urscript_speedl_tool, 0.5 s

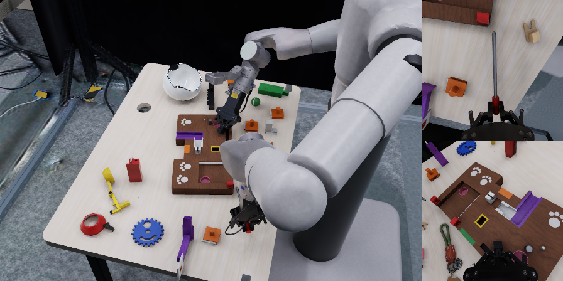R 32 941 944, -41 71 -57, -66 20 73, 0. L 93 926 588, 0 100 -4, 99 1 16, 13. Camera 984, 0 72 69, 100 0 0

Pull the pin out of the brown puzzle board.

speedl(in_tool([0.000, 0.000, 0.000, 0.00, 0.00, 0.00]), a=5) # right
rq_move(255) # right
speedl(in_tool([-0.002, 0.039, 0.023, -0.02, -0.04, -0.13]), a=5) # left
rq_move(255) # left
